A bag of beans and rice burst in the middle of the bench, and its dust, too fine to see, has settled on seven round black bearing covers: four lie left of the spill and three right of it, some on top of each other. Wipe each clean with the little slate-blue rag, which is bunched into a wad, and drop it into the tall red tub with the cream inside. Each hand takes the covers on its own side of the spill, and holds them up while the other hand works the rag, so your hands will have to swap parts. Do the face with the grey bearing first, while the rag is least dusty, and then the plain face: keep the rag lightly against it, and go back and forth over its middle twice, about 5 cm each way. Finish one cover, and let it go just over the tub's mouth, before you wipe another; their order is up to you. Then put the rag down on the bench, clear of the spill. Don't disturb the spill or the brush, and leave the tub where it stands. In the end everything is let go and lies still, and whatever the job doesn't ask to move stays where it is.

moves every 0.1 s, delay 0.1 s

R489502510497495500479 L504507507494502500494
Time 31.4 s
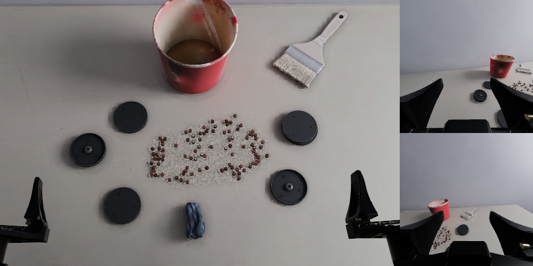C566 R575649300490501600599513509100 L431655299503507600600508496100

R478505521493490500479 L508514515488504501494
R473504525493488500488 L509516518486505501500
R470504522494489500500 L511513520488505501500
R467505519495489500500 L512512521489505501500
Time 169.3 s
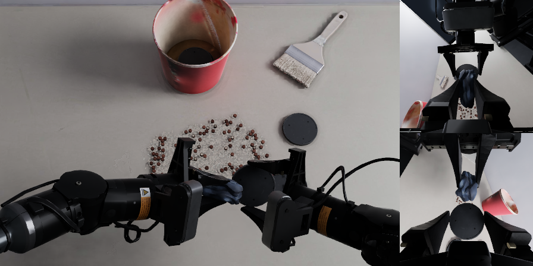C566 R525674303428552546512444582074 L515664297585549519485558420026

L501498499
hold
hold
hold
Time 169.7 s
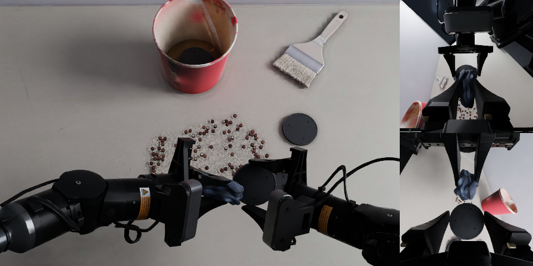C566 R526674303429552547513444582074 L515664297586548519486557419026

L505504503
L510508506
L512510508
L512511508500500501490
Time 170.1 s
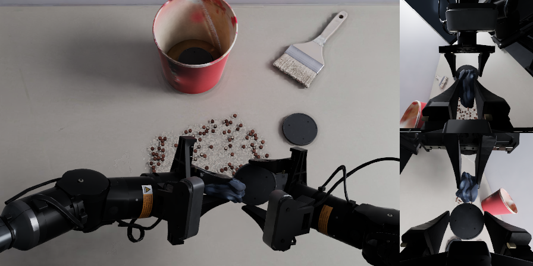C566 R526674303429552547513444582074 L517665299586547519488556418026

L509508505
L508508503
L507509502
L507509502
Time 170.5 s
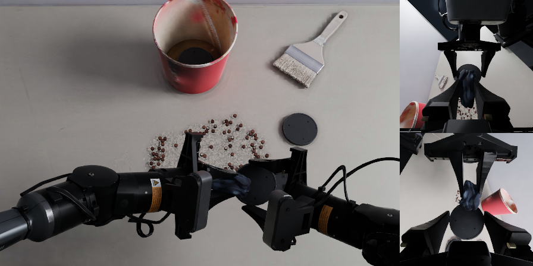C566 R526674303429552547513444582074 L519667301586548520489555418026

L508509502
L508508501
L506506500
L504505499
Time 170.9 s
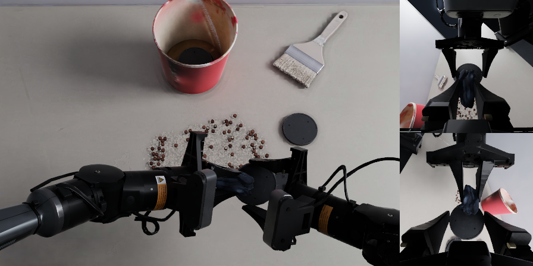C566 R526674303429552547513444582074 L520669302586547520489556418026

L503506499
L502506499
L502506499
L501505499
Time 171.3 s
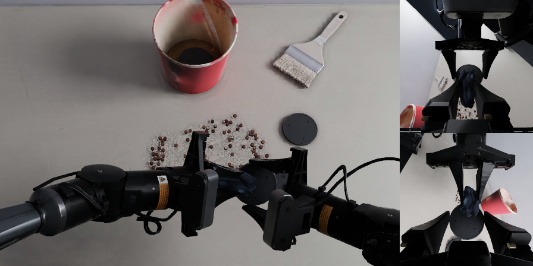C566 R526674303429552547513444582074 L521669302586547519488556418026

L500505499
L499504500
L499503500
L499503500
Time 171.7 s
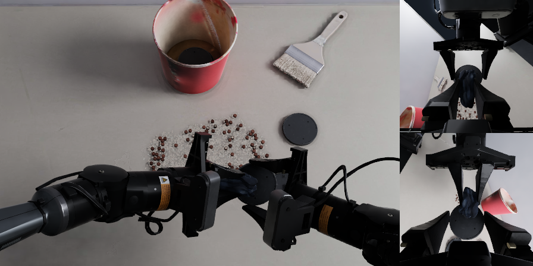C566 R526674303429552547513444582074 L522669302586547519487557419026

L499503500
L499502501
L498502501
L498502501
L499502501
L499502501
L499501501
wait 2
L507502499
L514502499501500499490
L528502498
R498499499 L537501498
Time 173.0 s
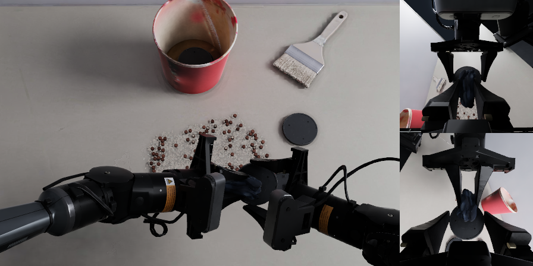C566 R527674303430553547513444582074 L525670301586547518487556418026

R497498499 L529500499
R497497499 L523500501
R497497499 L520499501
R497498499 L506498502
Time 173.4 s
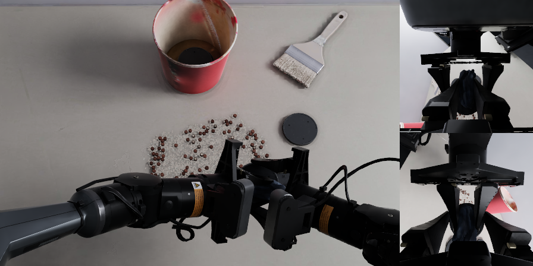C566 R527675303430553548513444582074 L534671299587547518487556419026

R498498499 L491499504
R498498499 L473498505
L460497506
R501500502 L462498508
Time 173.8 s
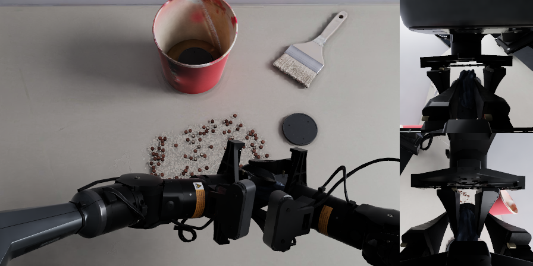C566 R526674303428552546513444582074 L533670299587545517487557419026

R503501503 L467499507
R503501503 L470499506
R503502502 L486500504
R503502502 L502501503
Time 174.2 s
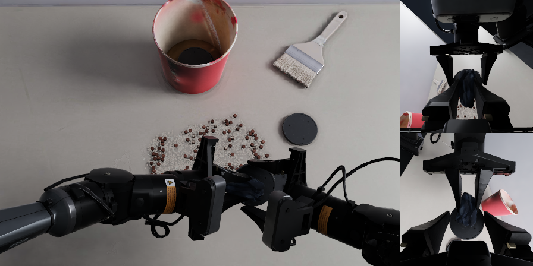C566 R525674303428552546512444582074 L523670300587545517486557419026

R502501502 L520502501
R502501501 L534502500
L531501499
R497498498 L526500500
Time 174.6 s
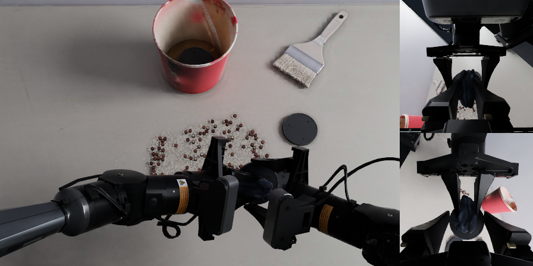C566 R527675304430553548513444582074 L530671300586547518487556419026

R497498498 L523499500
R497498498 L508499502
R497498498 L492498504
R498499498 L473498505
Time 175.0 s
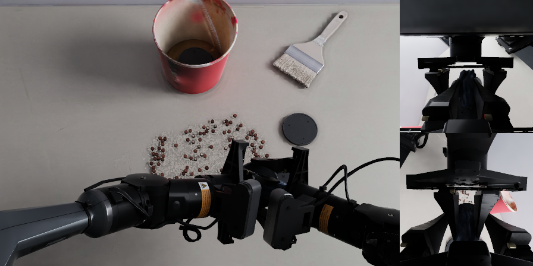C566 R527674304430553548513444582074 L536671299587547518487556418026

R499499499 L460497506
L463499507
R502502502 L467499507
R502502501 L470499506
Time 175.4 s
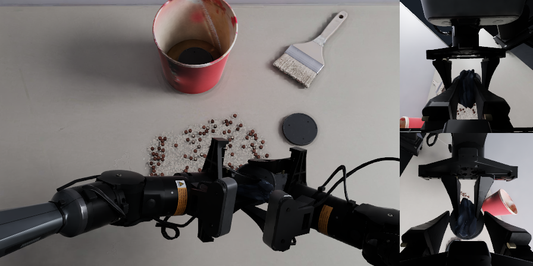C566 R525674303428552546513444582074 L527670300588545517486557419026

R503502501 L474491500
R502502501 L479483493
R499497516500505500490 L483481490
R495493530499507500490 L487480490
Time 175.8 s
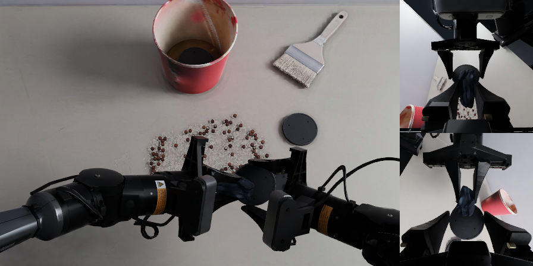C566 R525673303428551547513444581074 L519669300585549519487556418026

R493492540498510500490 L490480490502501497490
R496499532497509499490 L494482492502502497490
R497502532495510500490 L493484493502502497490
R495503535494512501490 L492485494502502497490
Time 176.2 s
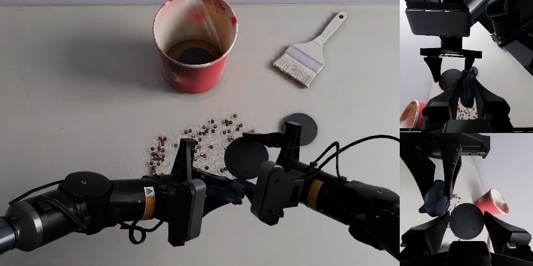C566 R522668314431549553521443580074 L516666298585549520487556418026

R493501541494513502490 L491485494502502496490
R496502532495511501490 L494486494502502496490
R496503532494511502490 L495486493502503496490
R494503535493513502490 L495486493502503496490
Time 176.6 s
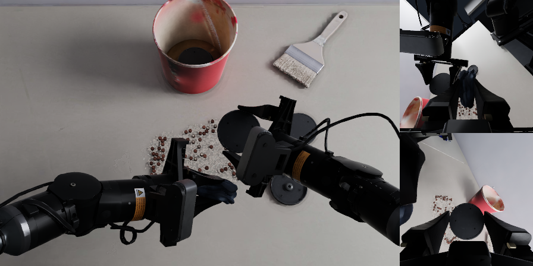C566 R519666325435548559532447579074 L513665298585549521488557419026

R491502541492514503490 L494485493502503496490
R494504531493512502490 L497486493501503496490
R494505531493511502490 L497487494501503496490
R493505534492512503490 L497488494501504496490
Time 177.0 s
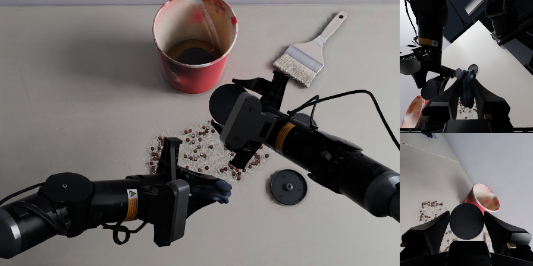C566 R516664337440548564544453576074 L511664298585548522488557419026

R491503540492514504490 L495488494501504496490
R494504530493511504490 L497488493501504496490
R494505529492512504490 L497488493501503496490
R493505533491512505490 L497489494501503496490
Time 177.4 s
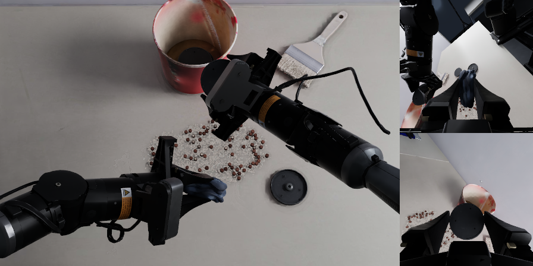C566 R513662349446548569556460572074 L509664298585548521488557419026

R492505535491513505490 L496489495501503496490
R491505537489514507490 L495489494501503497490
R490505538488515509490 L494489494501503497490
R492507532489513508490 L495490494501503497490
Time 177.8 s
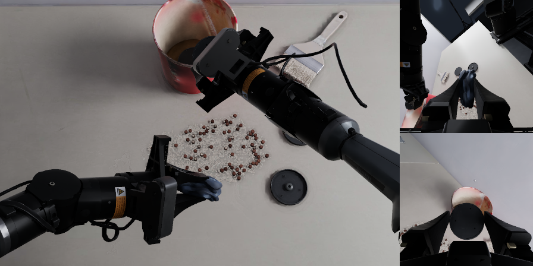C566 R508660362452549573570471565074 L506663298585548521488557419026

R493509529488512508490 L496490494501503497490
R494511526488511508490 L496490493501503497490
R494512524488509507490 L496490493500503497490
R497512517491506504490 L498491493500503497490
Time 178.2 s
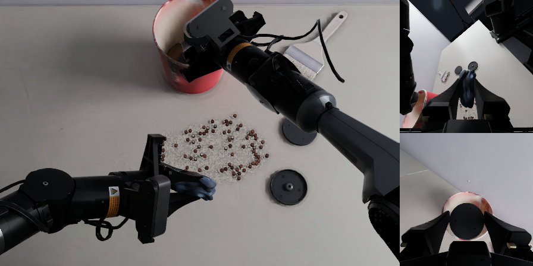C566 R505660372456551574580486558074 L504663299585549521488557418026

R498513514492505503490 L499491493501503497490
R500513513493504503490 L499490493501503498490
R501513513493504503490 L499490493501503497490
R502513512494504502490 L500490494501503497490
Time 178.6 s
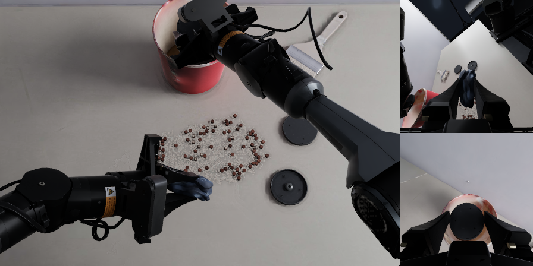C566 R502661376456553572583494555074 L503664299584549521488556418026

R503513511495504501490 L500490494501503497490
R503512510495503501490 L500490493501503497490
R504512510495503501490 L500490493501503497490
R504511510495503501490 L500490493501504497490
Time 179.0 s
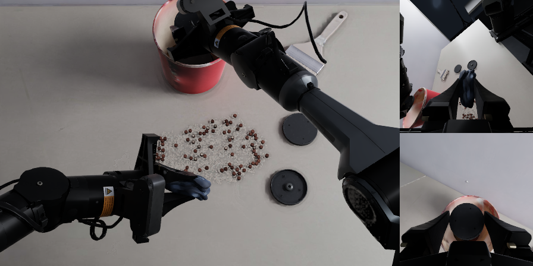C566 R501662378456554572584497554074 L503664299584550521488556418026

R504511507496503500522 L501491493501504497490
R505510504497502499522 L502491493501503497490
R506510502497502499518 L502490493501503497490
R505511502497501498500 L502490494501503497490
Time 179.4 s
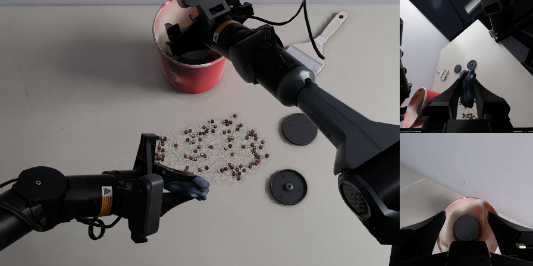C566 R501662380456554572585500552094 L502663299585549521488556418026

R505512501497501498500 L502492494501503498490
R506512501497501498500 L501495496
R506512501497501498500 L501497499
R505510501
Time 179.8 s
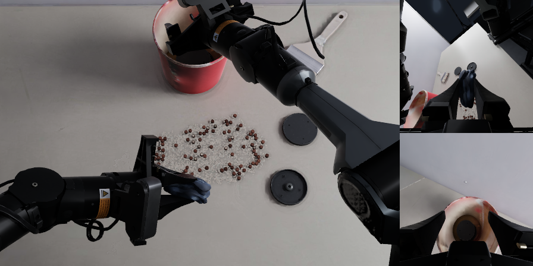C566 R502663381457555572586500551094 L503662297586548519486557419026

R503507500
R501504499
R500502499
hold
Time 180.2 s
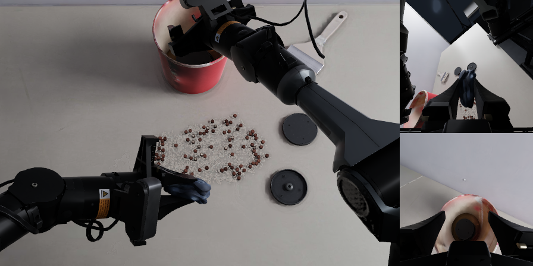C566 R502664381458556571586500551094 L503662297586548519486557419025

hold
R508504487500499498500
R516507475500499497500
R522504467501499496500 L501500500
R516494476503499499500
R515493477504498499500
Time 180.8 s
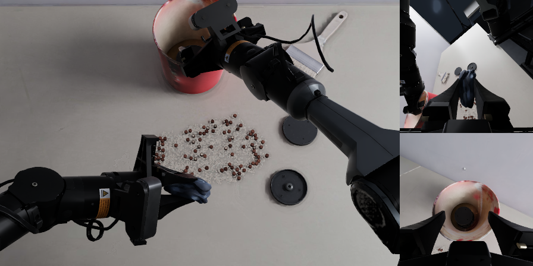C566 R509670371461562568585497552094 L503661297586548519486557419025

R516497475505497499500 L501501501
R519502470505496498500
R515504477504497497500
R516509476503495496500 L501501501
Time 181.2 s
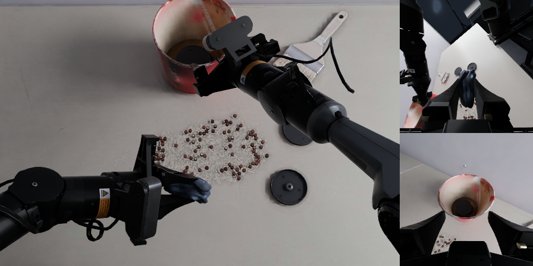C566 R514671363460561569584495554094 L503661297586548519486557419025

R517507476504494497500 L502501501
R520507472505493497500 L502501501
R514502480504495499500 L501501501
R514503480504494500500 L501502501
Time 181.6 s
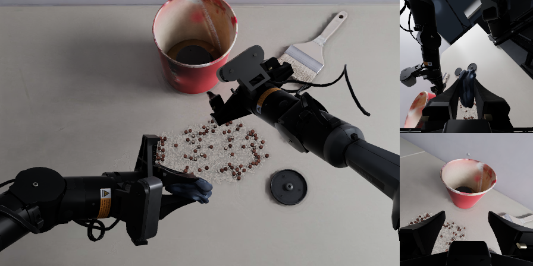C566 R522678353460563566580488559094 L503661297586547519487557419025

R515505477503493500500 L501502500
R518509472503491500500 L502501500
R513505479502493500500
R512505478502493501500
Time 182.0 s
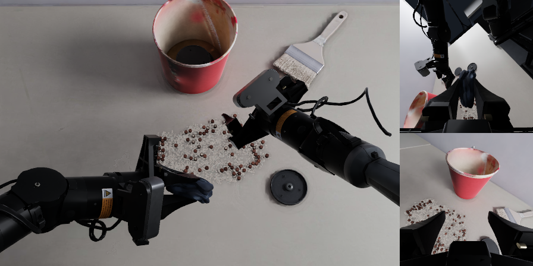C566 R527682345457564564575486564094 L504661297586548519487557419025

R514507476501492501500
R518511471500490501500 L501500500
R512507479500492501500
R512506478500492501500 L502500500
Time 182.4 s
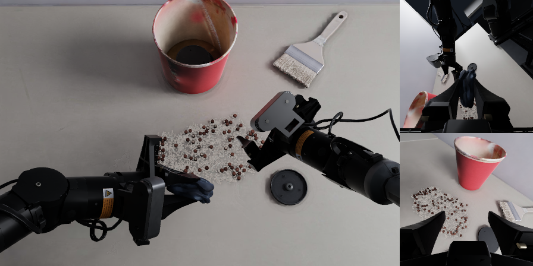C566 R534687337453566559569486571094 L504661297586548519487557419025

R514508475499491502500
R517511472498490501500 L501501500
R517512469496489501500 L501501500
R515510471495489502500 L501500500
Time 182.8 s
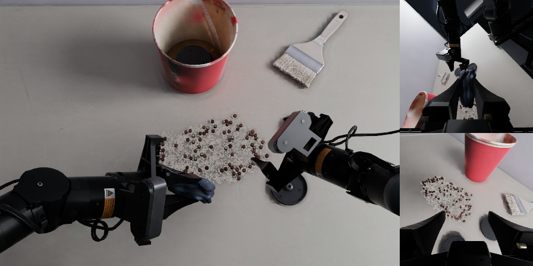C566 R541692327448568551562489578094 L504662297586547519487557419025

R513509474495491502500 L501500500
R507505481497493502500
R505504484497494502500 L501500500
R505503487497495502500
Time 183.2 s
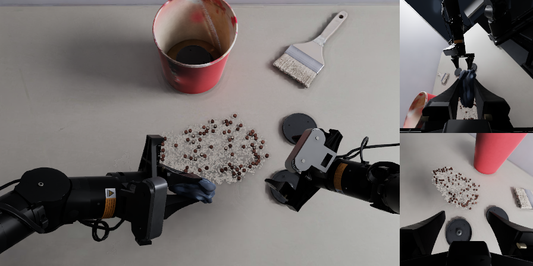C566 R545695321443570544555493583094 L505662297586548519487557419025

R505503487497496502500
R504504488497496502500 L501500500
R502504489497497502500
R502503491497497502500
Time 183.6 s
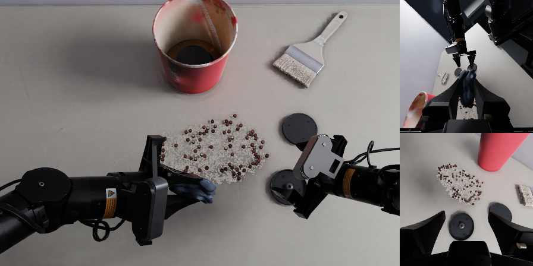C566 R547696317441571539551495586094 L505662297586548519487557419025

R502504490497497502500
R502504490497498502500
R501504491497498502500
R499502494497498502500
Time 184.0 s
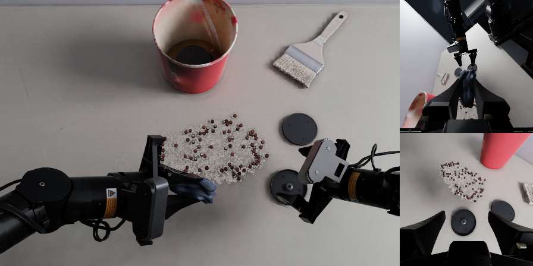C566 R549697315440571536550497587094 L505662297586548519487557419025

R498501496
R497500497
R498499499
R498499500
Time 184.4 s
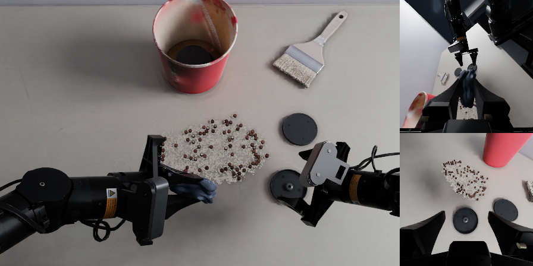C566 R549698314439572534548499588094 L505662297586548519487557419025

R498499500
hold
hold
hold
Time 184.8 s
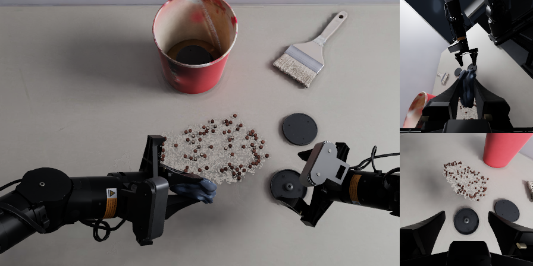C566 R548698313438571534548500588094 L505662297586548519487557419025

hold
R499514501
R499528501
R499533501
R499531499
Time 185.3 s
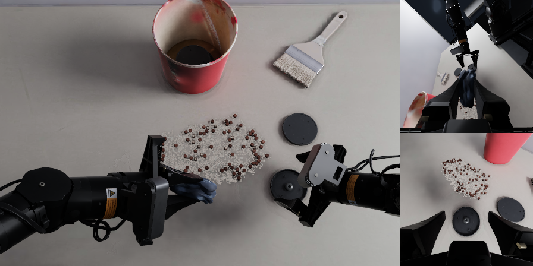C566 R548703314438571533549502587094 L505662297586548519487557419025

R499521499
R499513498
R499506498
R498503497
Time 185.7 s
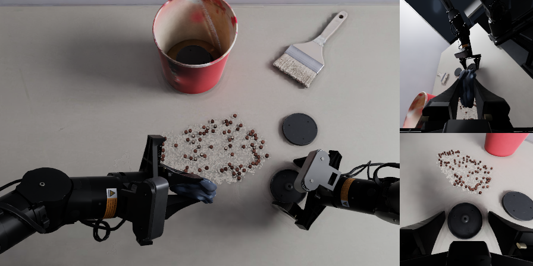C566 R548710314438571534549501587094 L505662297586548519487557419025

R498501497
R499501496
R499501496
R499501496
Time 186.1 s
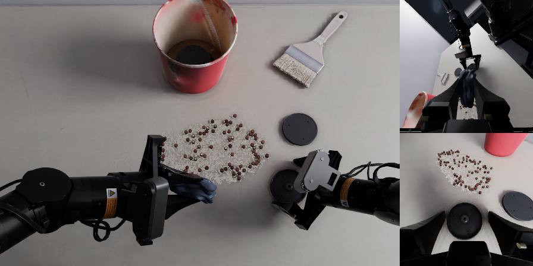C566 R548710315438571534549500587094 L505662297586548519487557419025

R499501497500500499460
R499501498501500499460
R499500499501500499460
R500500500500500499460
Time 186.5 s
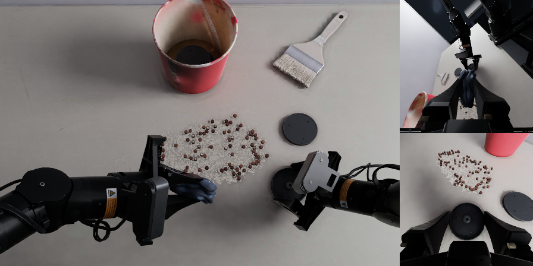C566 R548710314439571535549500587074 L505662297586548519487557419025

R500501499500499500460
R500501499500499500460
R500493499 L502500500
R500485499 L503499500
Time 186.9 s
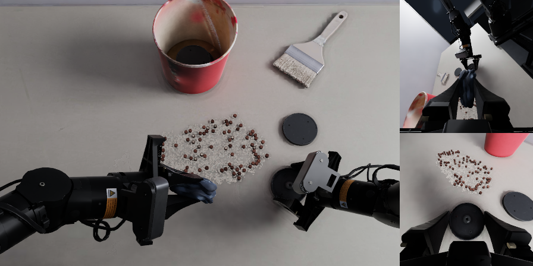C566 R548710314439571535549499587074 L505662297586548519487557419025

R500472499 L505499499
R500461499 L505499499
R501470500 L504499500
R496470501504499498490 L504499500
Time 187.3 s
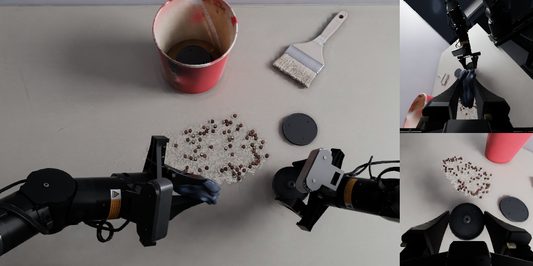C566 R547701312438571533548501588074 L507661297586548519486557419025

R491466501509496497490 L505499500
R484462499515493496490 L507499499
R480462497518491496490 L507500500
R477465495521490497490 L508500500500499499490
